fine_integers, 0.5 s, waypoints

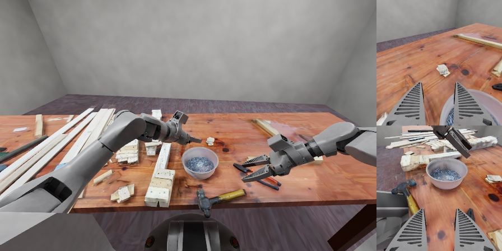R 203 -216 77, 21 69 -70, 95 -30 -1, 73. L 398 0 110, 63 -50 -59, -62 -79 0, 76. Base. Camera -241 27 580, 85 0 -53, 0 -100 1
20312,-21606,7693,-20440,-14875,-8544,7263,39837,-22,11028,24282,-8426,12294,7619,0,0,0

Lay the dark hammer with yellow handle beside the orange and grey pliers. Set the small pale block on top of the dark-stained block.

14442,-13893,6509,-17762,-17106,-7286,7381,30606,10990,11327,23539,-9675,11958,7818,-5,6,3
